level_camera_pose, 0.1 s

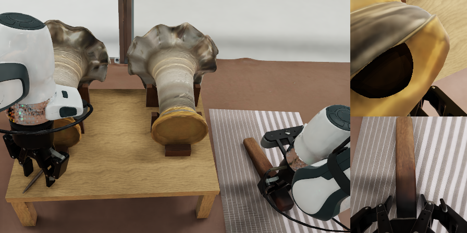R 341 796 484, -4 99 14, 96 0 29, 67. L -229 661 409, -6 99 -15, 91 -1 -42, 54. Camera 812, 7 74 67, 100 -9 0
R585699371496599514596500529067 L443665352494599485591499458054

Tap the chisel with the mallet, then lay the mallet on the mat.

L442665352494599485591500458053
